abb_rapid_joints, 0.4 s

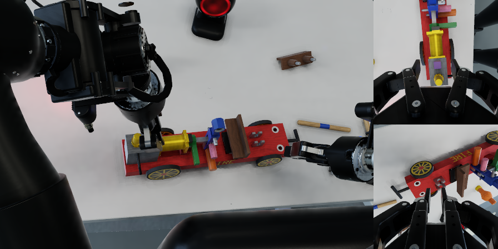R joints 43 -58 15 130 -49 0 -44, 279 -164 138, 41 35 -84, 8 90 42, 20. L joints -114 25 43 -98 -84 19 26, 320 106 170, 3 -30 -95, -100 -1 -3, 54. Camera 3 197 883, 41 -18 -89, -9 -98 16
T_ROB_R: MoveAbsJ [43.3,-58.0,14.9,129.8,-49.1,0.2,-44.2], vmax, fine, tool0;
T_ROB_R: g_MoveTo 19.7;
T_ROB_L: MoveAbsJ [-113.6,24.6,43.2,-98.4,-84.5,18.7,25.7], vmax, fine, tool0;
T_ROB_L: g_MoveTo 54.1;

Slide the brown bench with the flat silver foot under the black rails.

T_ROB_R: MoveAbsJ [82.5,-45.6,-24.6,112.3,-40.5,9.2,-43.3], vmax, fine, tool0;
T_ROB_R: g_MoveTo 24.1;
T_ROB_L: MoveAbsJ [-109.9,23.7,44.3,-98.5,-87.5,20.6,20.7], vmax, fine, tool0;
T_ROB_L: g_MoveTo 55.7;
